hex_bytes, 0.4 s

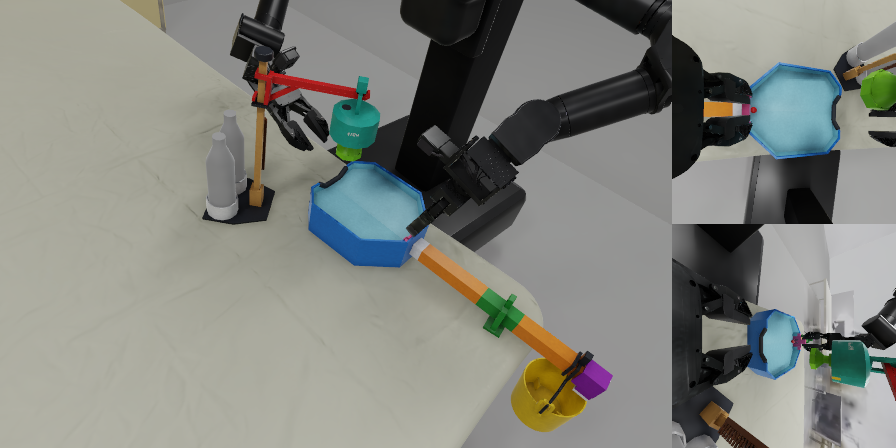R 48 749 986, 68 43 -60, -66 0 -75, 41. L 279 752 737, -27 94 22, 66 1 75, 21. Camera 865, 9 72 69, 99 -13 0

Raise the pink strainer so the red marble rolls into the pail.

80080080080080080083084A8087257FD7FA7FBFFF
